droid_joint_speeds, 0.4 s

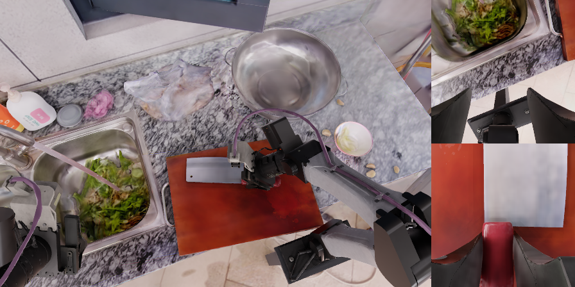R joints 10 76 38 -30 -36 -46, 231 -189 52, 20 63 -75, 90 -42 -12, 30. L joints -24 60 82 -76 0 1, 188 227 272, 53 -23 -82, -41 -91 -1, 64. Camera 46 -25 859, 37 -13 -92, -34 -94 0

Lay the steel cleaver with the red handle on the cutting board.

[0.00, 0.02, 0.02, -0.02, -0.01, -0.01, 0.41, 0.00, 0.00, 0.00, 0.00, 0.00, 0.00, 0.26]
